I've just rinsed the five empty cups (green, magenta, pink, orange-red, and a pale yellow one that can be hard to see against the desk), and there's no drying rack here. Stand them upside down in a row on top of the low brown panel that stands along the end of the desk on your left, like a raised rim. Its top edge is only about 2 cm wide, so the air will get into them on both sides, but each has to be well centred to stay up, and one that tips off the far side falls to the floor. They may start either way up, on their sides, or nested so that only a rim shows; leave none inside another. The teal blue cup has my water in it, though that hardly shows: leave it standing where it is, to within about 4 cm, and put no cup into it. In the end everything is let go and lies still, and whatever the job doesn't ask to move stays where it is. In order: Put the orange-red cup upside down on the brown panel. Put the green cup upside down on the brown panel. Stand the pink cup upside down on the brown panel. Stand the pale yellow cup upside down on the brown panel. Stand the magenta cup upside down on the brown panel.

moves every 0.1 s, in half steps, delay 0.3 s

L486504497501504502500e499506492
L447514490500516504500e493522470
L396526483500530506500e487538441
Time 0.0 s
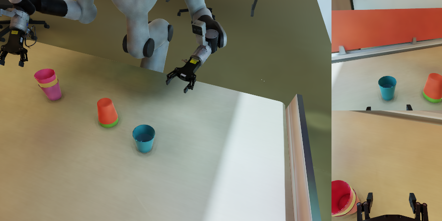C545 R354614421496559419400500505070e390603540 L517610392446527420417501556070e551592523

L354528481498542507500e481548413
L332524485498552505500e477548398
L333520492499554503500e474542388
L351514500497550499500e474530395
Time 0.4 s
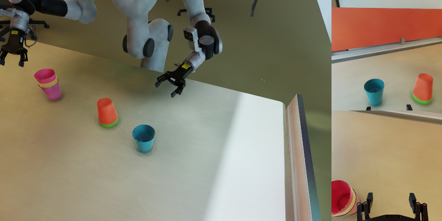C545 R354614421496559419400500505070e390603540 L503615391434526430427498568070e549597516

L382508505496542495500e479518414
L431504504496526495500e488508445
L472500500497510499500e495502476
L494500500
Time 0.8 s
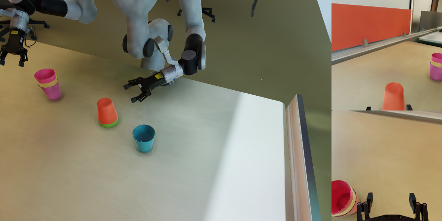C545 R354614421496559419400500505070e390603540 L471620391413525458456498590070e545604497

hold
hold
hold
L479518489
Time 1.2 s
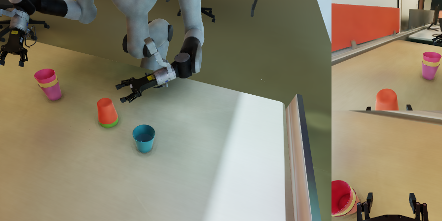C545 R354614421496559419400500505070e390603540 L465620391410526465463500593070e543605491

L463532480
L458534479
L476518487
L478514491
L477516489
L475514490
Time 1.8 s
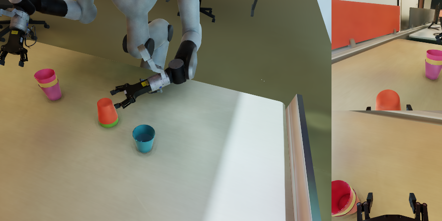C545 R354614421496559419400500505070e390603540 L459625388410526465464500593070e540606487

L480512492
L483510494
L487508494
L487508494
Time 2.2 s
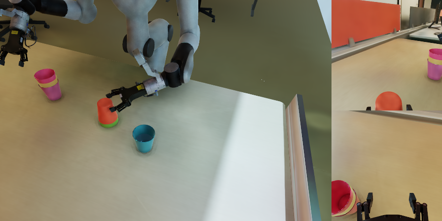C545 R354614421496559419400500505070e390603540 L455628386410526465464500593070e537606485

L488508496
L488508496
L492504496e507498489
L495502498e508498493
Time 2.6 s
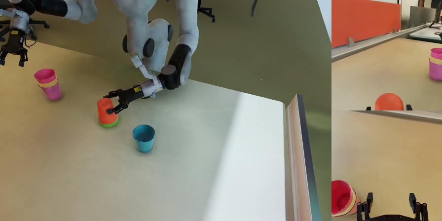C545 R354614421496559419400500505070e390603540 L453630385410526465464500593070e536606483

hold
hold
hold
hold
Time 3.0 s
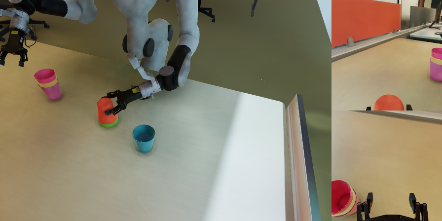C545 R354614421496559419400500505070e390603540 L451631385410526465464500593070e536606482

L500500500500500500493
L500500500500500500493
L500500500500500500486
L500500500500500500486
L500460500500500500486
L500420500500500500493
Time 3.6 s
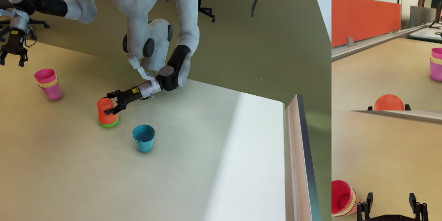C545 R354614421496559419400500505070e390603540 L451631385410526465464500593062e536606482

L500396500498502501493
L503398501498502501493
L502396499
L500398500
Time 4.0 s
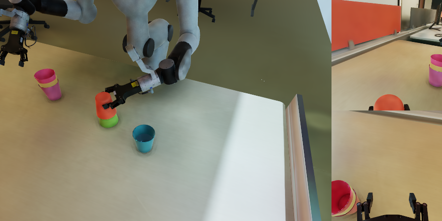C545 R354614421496559419400500505070e390603540 L451621385410527465464500593060e537606482

L499396498
L501396497
L502436499
L500476500
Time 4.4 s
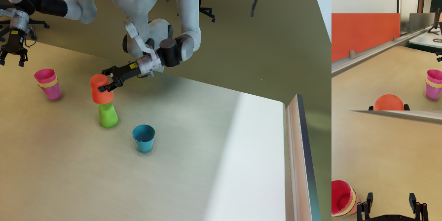C545 R354614421496559419400500505070e390603540 L451601385410527465464499593060e538606478

hold
hold
L513504484500494500490e502500499
L555520435501478497490e509498497
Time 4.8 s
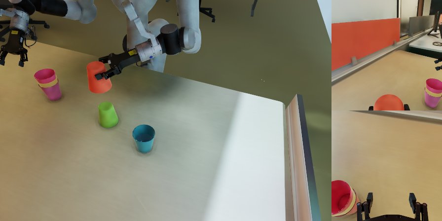C545 R354614421496559419400500505070e390603540 L451591384410526465464500593060e538605474

L617540373501456497490e521494492
L686552329500438496490e528490490
L755560312502422495490e535488485
L670534388501450497490e523492492
L702532402499446498490e524490491
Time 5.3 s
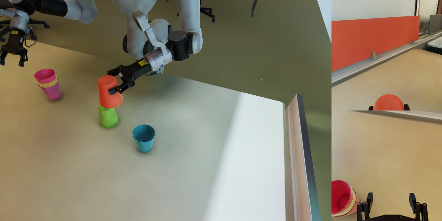C545 R354614421496559419400500505070e390603540 L468596366420527446444501583060e540604473

L808538382497420499490e534486488
L734530424499442498490e526488490
L736522457498442501490e524488491
L816524473496420501490e530484489
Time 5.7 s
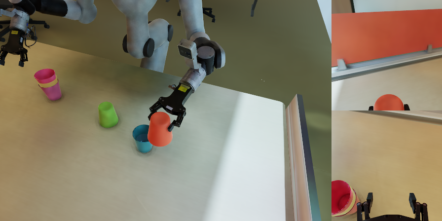C545 R354614421496559419400500505070e390603540 L514605339454528416413502549060e545602471

L729518492500444500490e524488491
L698512516499452503490e521488492
L735516535497440503490e523488492
L730514551499442503490e523486492
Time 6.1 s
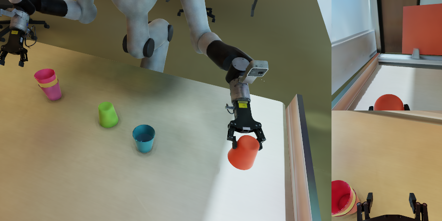C545 R354614421496559419400500505070e390603540 L569610329498527404400503503060e551599469

L631508537499466503490e513492495
L552502515499488503490e506496498
L510500503
hold
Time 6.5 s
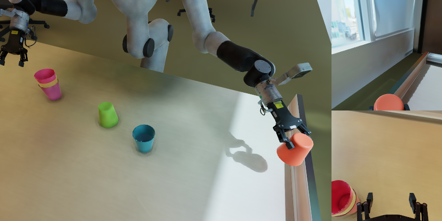C545 R354614421496559419400500505070e390603540 L610613336532526409406501467060e555597468

hold
hold
hold
L517506494
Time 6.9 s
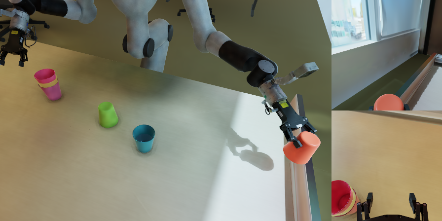C545 R354614421496559419400500505070e390603540 L613613337535526410407500464060e556596467

L536512487
L546512485
L543510484
L526506490
L523506492
L524510491
